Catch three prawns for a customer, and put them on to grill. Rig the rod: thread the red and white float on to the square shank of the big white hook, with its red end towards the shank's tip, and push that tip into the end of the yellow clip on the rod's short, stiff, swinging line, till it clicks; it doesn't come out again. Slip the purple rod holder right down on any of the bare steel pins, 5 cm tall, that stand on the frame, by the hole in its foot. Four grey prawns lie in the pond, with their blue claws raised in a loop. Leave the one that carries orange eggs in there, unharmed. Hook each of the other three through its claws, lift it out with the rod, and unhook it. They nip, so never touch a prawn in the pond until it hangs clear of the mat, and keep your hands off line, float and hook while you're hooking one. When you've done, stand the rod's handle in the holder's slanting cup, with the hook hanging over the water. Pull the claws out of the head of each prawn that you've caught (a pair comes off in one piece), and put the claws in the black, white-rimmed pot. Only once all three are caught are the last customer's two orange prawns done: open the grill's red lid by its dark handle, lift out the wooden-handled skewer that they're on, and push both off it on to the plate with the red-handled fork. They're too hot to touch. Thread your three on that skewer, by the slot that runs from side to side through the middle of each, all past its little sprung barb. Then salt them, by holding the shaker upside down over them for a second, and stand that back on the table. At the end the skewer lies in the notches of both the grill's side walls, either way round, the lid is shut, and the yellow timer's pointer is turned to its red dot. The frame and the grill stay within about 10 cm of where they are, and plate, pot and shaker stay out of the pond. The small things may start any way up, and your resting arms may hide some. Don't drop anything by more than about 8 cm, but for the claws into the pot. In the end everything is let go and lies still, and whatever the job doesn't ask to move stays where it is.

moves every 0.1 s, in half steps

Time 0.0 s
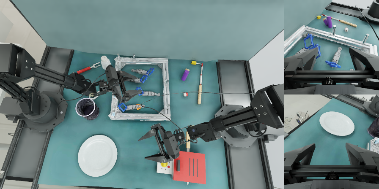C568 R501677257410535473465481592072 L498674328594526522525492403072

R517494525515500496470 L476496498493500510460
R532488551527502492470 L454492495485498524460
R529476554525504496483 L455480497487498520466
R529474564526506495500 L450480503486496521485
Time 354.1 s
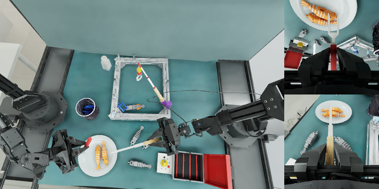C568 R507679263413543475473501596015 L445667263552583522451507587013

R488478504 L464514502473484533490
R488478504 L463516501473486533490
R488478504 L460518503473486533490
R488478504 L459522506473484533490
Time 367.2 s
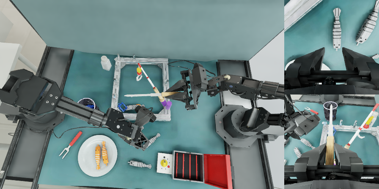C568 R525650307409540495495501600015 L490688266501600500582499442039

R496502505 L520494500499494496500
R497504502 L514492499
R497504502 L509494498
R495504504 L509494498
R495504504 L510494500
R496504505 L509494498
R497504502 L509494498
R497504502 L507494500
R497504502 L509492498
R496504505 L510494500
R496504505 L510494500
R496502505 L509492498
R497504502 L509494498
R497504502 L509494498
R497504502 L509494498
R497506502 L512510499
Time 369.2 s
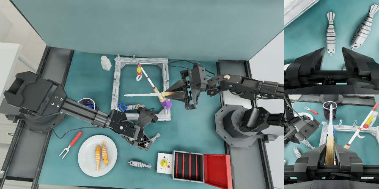C568 R524650308409540496496501600015 L494692265505600499583495444039

L495524504
L494524505
L492526503
L494520505
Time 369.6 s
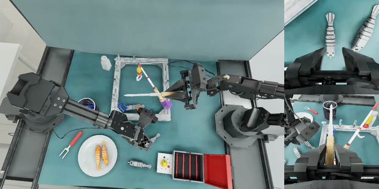C568 R524651308409541496496501600015 L494695265505600499583495444039

L494520502
L492522503
L492516503
L492512503
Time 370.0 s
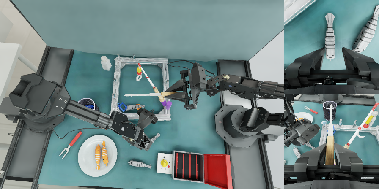C568 R524651308409541496496501600015 L494697265505600499583495444039

L492508503500498503468
L492508503500498503468
L492506503501500502480
L494506505501500502488
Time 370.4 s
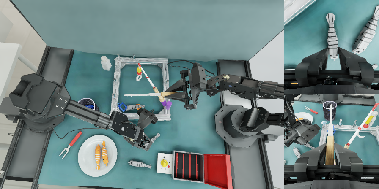C568 R524650308409540496496501600015 L494697265505600499583495445020

L492506503501500502488
L492506503501500502488
L492506503
L492506503
L492506503
L492506503
L492506503
L492506503
L492506503
L492506503
L492506503
L492506503
L492508503
L492506503
L495504504
L495504504
L495504504
L494504502
L494504502
L497504502
L497504502
L494504502
L494504502
L497504502
L494504502
L496504501
L496506501
L496504501
L497504502
L494504502
L496504501
L495504504
L496504501
L492470506
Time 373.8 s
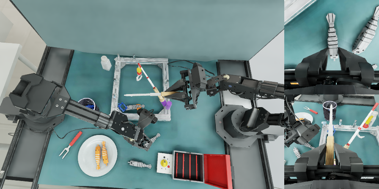C568 R524650308409540496496501600015 L493697265505600499583495445020

L490434507500498503490
L477398525500488500490
L473368541499478496490
L463364554498472494490
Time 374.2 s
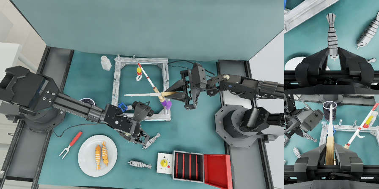C568 R524650308409540496496501600015 L489683271502600501588498452020

L456372561499470496490
L451380565499468496490
L447384566500466497490
L443390571500464497490
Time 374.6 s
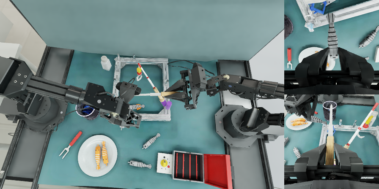C568 R524650308409540496496501600015 L481664282502600502596498471020

L437396573500464497490
L437408579500462497490
L436418584502458499490
L470450556502472499490
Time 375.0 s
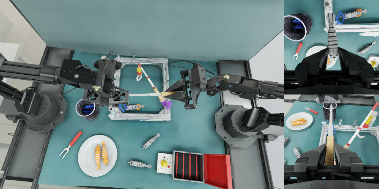C568 R524650308409540496496501600015 L471649297502600503600498495020

L501478527502488499490
L518496504
L525496496
L527498499
